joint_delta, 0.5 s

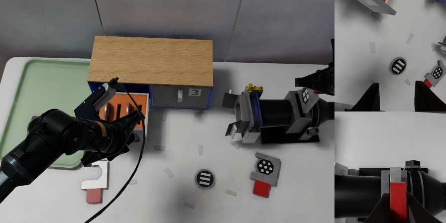R joints -13 95 -85 9 54 -20, 428 -363 248, 48 5 -87, 8 -100 -1, 11. L joints -34 79 -64 -12 53 -64, 255 87 251, 27 -40 -88, 50 -72 48, 29. Camera -17 -7 956, 44 1 -90, 3 -100 0

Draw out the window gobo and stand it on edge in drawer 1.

R561380558542541381489 L593491424133605366501
